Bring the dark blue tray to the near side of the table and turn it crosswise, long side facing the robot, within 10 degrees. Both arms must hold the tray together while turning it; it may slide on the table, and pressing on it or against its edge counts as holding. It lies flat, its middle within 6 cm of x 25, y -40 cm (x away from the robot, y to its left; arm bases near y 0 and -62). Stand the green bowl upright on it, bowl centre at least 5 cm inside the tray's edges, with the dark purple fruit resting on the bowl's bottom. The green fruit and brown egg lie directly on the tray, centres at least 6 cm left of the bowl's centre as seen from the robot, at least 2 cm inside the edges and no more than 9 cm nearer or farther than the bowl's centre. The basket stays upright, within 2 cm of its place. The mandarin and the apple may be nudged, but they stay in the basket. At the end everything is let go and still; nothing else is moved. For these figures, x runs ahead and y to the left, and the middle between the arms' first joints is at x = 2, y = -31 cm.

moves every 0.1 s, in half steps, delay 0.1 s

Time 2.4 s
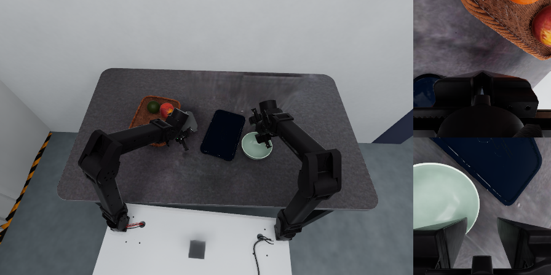C558 R556707390487589544465454582040 L480713391516583554459456580000

R492518525467536511500 L545512530486534519500
R492518525467536509500 L544514528485534517500
R492520525466538507500 L544514526483534517500
R494524521466538507500 L544514526483536517500
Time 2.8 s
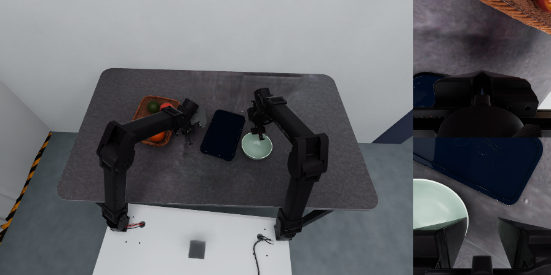C558 R553708397489595530487468594040 L488715398516588544481459589000

R493528519466538505500 L544516526483536515500
R495532516466538503500 L542520525483536515500
R497534514466538501500 L542522521481536516500
R498540506466538501500 L540524519481536514500
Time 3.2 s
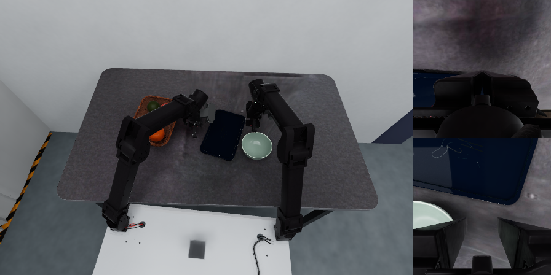C558 R551711404491598516510484598040 L496716405515593534504465594000

R500540498468536499500 L533526513481534512500
R502532494476526498500 L522526504485524507500
R503532490484514497500 L512528497488516505500
R503534490490508497500 L510526497490512503500
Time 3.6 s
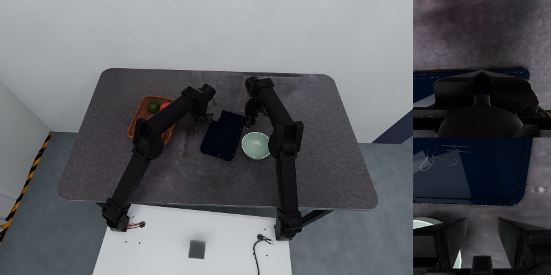C558 R551716407492600505527497596040 L502719409513596525521472594000

R503536492492504499500 L510524497492510501500
R503534494492502499500 L506524496492508501500
R503532494494502498500 L506522498494506500500
R505530494494502497500 L508522497494506500500
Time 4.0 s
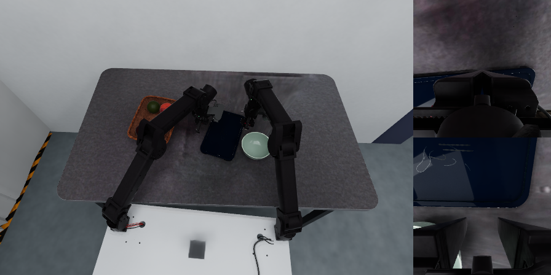C558 R550720407492600503529499596040 L503722409513597523526475593000

R505528494494504497500 L508522497494506500500
R505526494494504497500 L508522495494506500500
R505526492494502497500 L506518496494504498500
R505520492494502497500 L505512494494502498500
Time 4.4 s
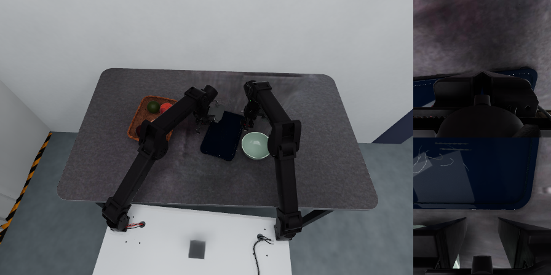C558 R550722407492600503530499596040 L503724410513597522528475593000

R505516492494502497500 L503510494494502498500
R505514492494502497500 L503512494
R505514492494502497500 L503514494
R505514492494502497500 L502510496
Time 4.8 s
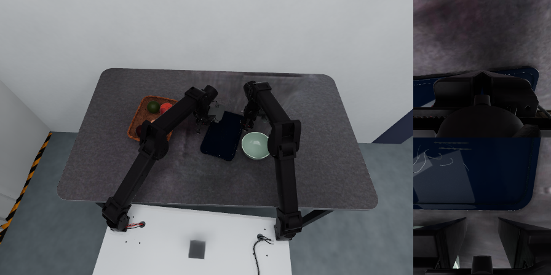C558 R550723407492600503530499595040 L504724409513597520528477593000

R505510494
R504504496
hold
hold
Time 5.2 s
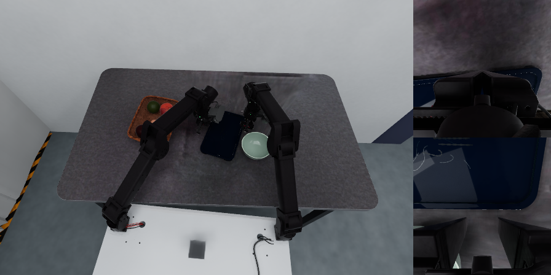C558 R551724406493600501530501595040 L504725409514597519529478593000

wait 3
R500520500 L498518500
R498540500 L498536500
R498540502 L500534502
R498528506 L504518506
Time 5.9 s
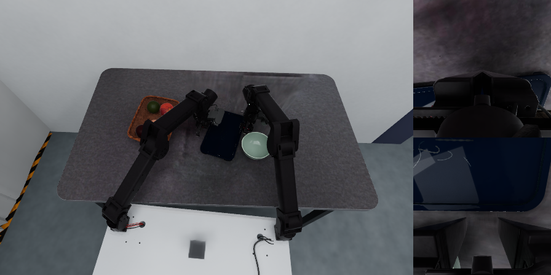C558 R551729405494600500531502595040 L503731408512598517529480594000

R493512509 L514502503
R487504507 L520496498
R481500508 L528494494
R477498508 L525500490
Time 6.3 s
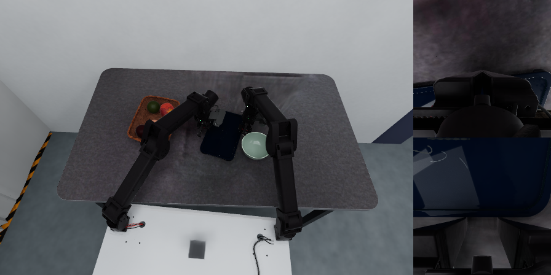C558 R550731406495600500531501595040 L505731409513597519529478593000

R476498506500496504500 L519502484498496498500
R474498502501492508500 L512500481498492498500
R468498503501480510500 L507500465494484497500
R462500503501470510500 L504496455494476497500
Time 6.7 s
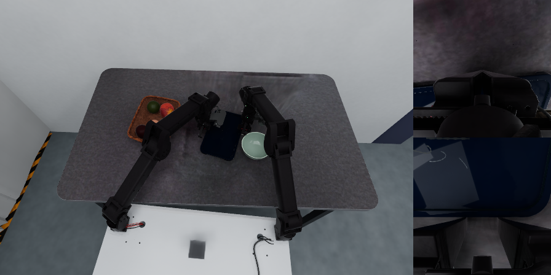C558 R550731407497600499528501596040 L504732408510598519525479595000

R456500498501462508500 L502494446492468497500
R452500496501458508500 L503494440490462497500
R447500492499456508500 L503496436488460495500
R445500488499454510500 L505496435489458493500
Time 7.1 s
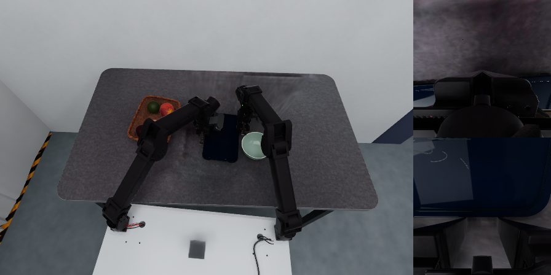C558 R545731407497600499507501600040 L501732398504599515505485599000

R443502485497454510500 L507496435489458491500
R442502483497454510500 L509494435489458491500
R442502477497456508500 L511494435489458489500
R440502473497456508500 L513494435487458489500
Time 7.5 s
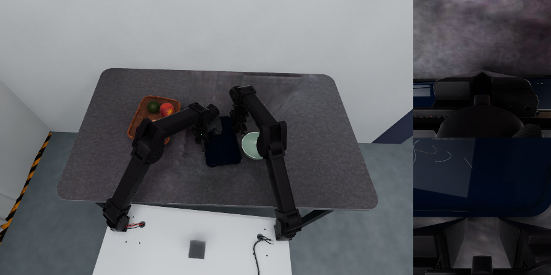C558 R539731406497600498481501598040 L498732386501600508480492598000

R439502469497454508500 L515494435489458487514
R439502465495454508500 L517494434493458487508
R439500461495454508500 L521494434499456488522
R438498459495454510500 L525494436501456490517
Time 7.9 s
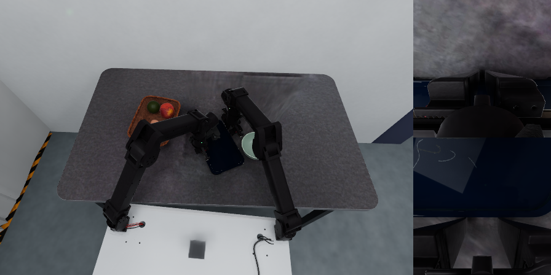C558 R531732401498600496456503590040 L497733372501600501455500589012

R440498455495454510500 L527494438505456492532
R438498451497454510500 L527494440505454492523
R437498445495452508500 L527494442507454493533
R439498443495452508500 L528494446510454495523
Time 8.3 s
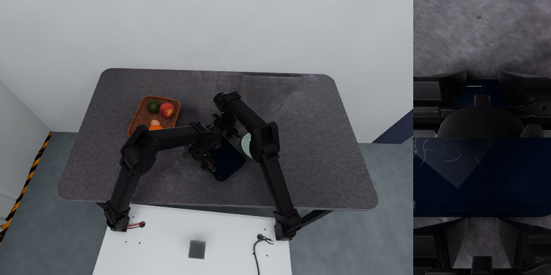C558 R524732395499600496434503575040 L500733357502600500434501575051

R445500436493454509500 L532494449510454495529
R448500434493454509500 L532494453510452495519
R450500430493452509500 L534492455512452495511
R452500428493452509500 L536492455512454497500
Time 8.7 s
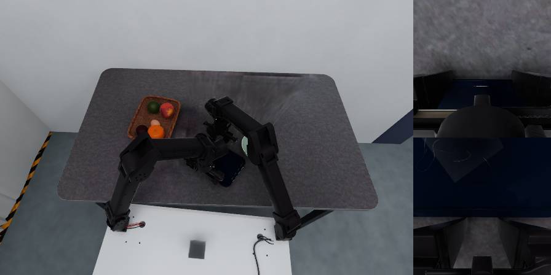C558 R518732386501600495416503555040 L504733343501600500416501554086

R458500425491452509500 L539492459512454497500
R462500425491452509500 L539492465514452497500
R472500446493468507500 L527494490514468499500
R474500450493472507500 L524494496514472501500
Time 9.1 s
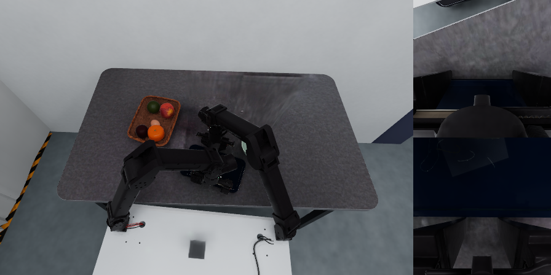C558 R513732376502600495405503531040 L510732331501600500405501531087

R480500447493472507500 L524494498514470501500
R479500442490470505500 L526494494514470501500
R482500457490480505500 L515494507514480501500
R485500461492482505500 L511494513516484501500
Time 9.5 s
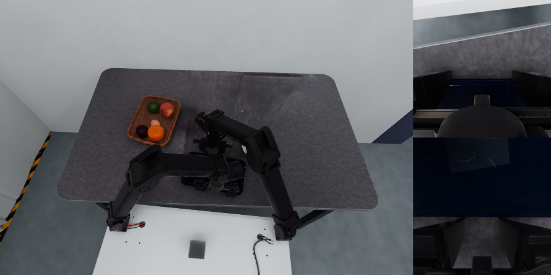C558 R510732370502600495401503517040 L515732325500600500401500516087

R489500461492482505500 L513496513516484501500
R489498459492482505500 L513496513516484501500
R489500463490486505500 L509496515514486503500
R491500463490486505500 L507494517514486503500
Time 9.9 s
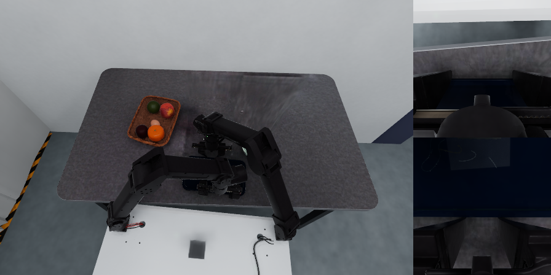C558 R510732367502600495400503508040 L518732322500600500400500508087

R491500463490486503500 L507496515514488503500
R491500463490486503500 L505496516516488503500
R491500465490488503500 L503496518516490503500
R494500470490492503500 L500496522514494501500
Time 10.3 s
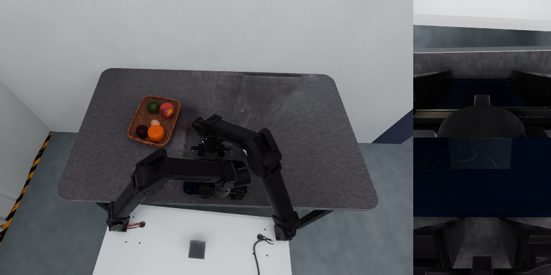C558 R509732364503600495400503502040 L520732320500600501400500502087

R494500476492496505500 L496496526514496503500
R494498478492496505500 L496496526514498503500
R494498478490496503500 L494496527514498503500
R494500478490496503500 L494496527514498501500
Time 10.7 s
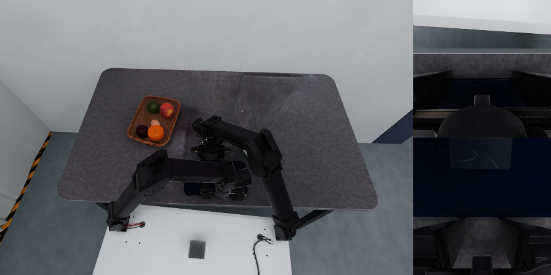C558 R509732364502600495400502501040 L520732320500600501400500500087

R494500478490496503500 L494496527514498501500
R494500478492498503500 L494496527514498503500
R494500478492498503500 L494498527514498503500
R494500478492498503500 L494498527514498503500
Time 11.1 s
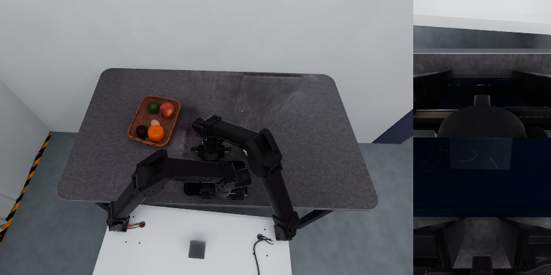C558 R509732364502600495400502500040 L520732320500600501400500500087

R496500478490498503500 L494498525514498503500
R496500478490498503500 L496498524514498503500
R496500478490498503500 L496498524512498503500
R496500478490498503500 L494498525512500501500
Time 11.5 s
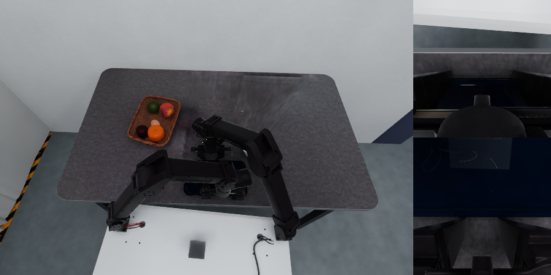C558 R509731364502600495400502500040 L520732320500600502400500500087

R496500478490498503500 L494498525512500501500
R498496496490498503500 L498494504512500501500
R501490512490498503500 L501492486512500503500
R505480510492500501500 L495472490508500501500
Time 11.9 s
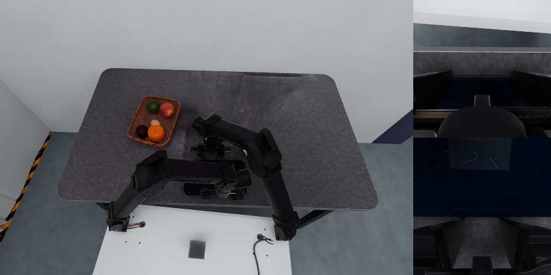C558 R508731364501600493400501499040 L520732321499600506400499499087

R507472507 L491454493
R515466511 L475454512496506500500
R525462516508502503500 L464464521496514502500
R534462521510504505500 L452478530496520502500
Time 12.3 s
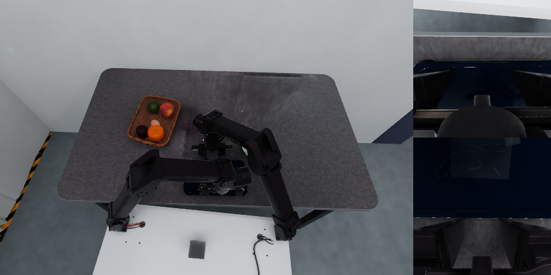C558 R510727363502599487400502498040 L518724325500599513400500500087

R542468523510504505500 L452484530496522502500
R544476522508504505500 L456486532496524500500
R542476525511504507500 L460488531496524500500
R542478525511504507500 L460490531496524500500
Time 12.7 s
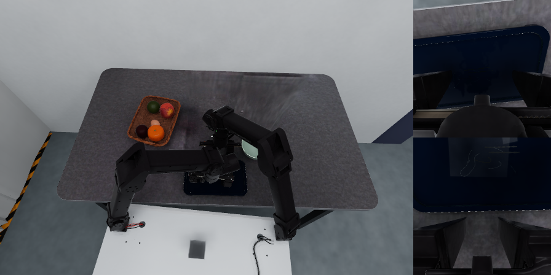C558 R518721363499599488400499501040 L508720336498599516401496511087

R542480525511504507500 L462490531498524500500
R544482522511504507500 L463488533498524498500
R544480522511504507500 L465488533498524498500
R544480524512506505500 L465490535498524498495
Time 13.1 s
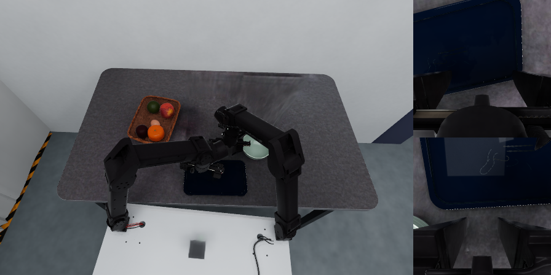C558 R527718364495599489400495504040 L498718346498598520403493522087

R544480524512504505500 L465490533498524498495
R546480524510504505500 L467490535498524498500
R546480524511504507500 L469490535498526498500
R546482522510504505500 L469490535498526498500
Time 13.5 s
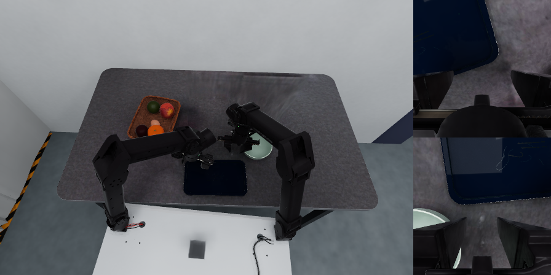C558 R535715365491599491401492507040 L489715357498597524406490532083

R546480522510504505500 L469490535498526498500
R546480522510504505500 L471490536498524498500
R548480520510504505500 L473490536498524496500
R550480520510504505500 L473488536500526496500
